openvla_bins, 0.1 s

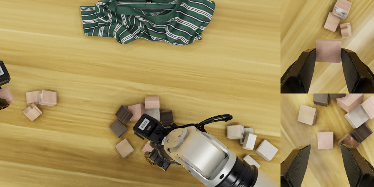R 31 104 722, -28 13 95, 58 -77 27, 43. L -280 7 739, 27 16 95, 50 82 -28, 34. Camera 774, 0 -32 -95

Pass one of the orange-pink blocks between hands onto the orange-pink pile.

127 129 134 129 128 128 133 129 131 135 129 128 139 0
